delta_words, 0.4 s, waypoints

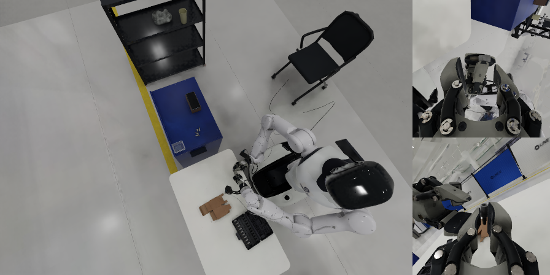R 215 1350 175, -82 -30 -50, -57 55 61, 10. L 219 1333 144, -31 55 77, -30 -83 47, 42. Camera 1531, 0 95 30, 100 0 0

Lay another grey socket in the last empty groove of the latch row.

R close 10 L left 7 down 12 away 17 tipaway 0 open 1
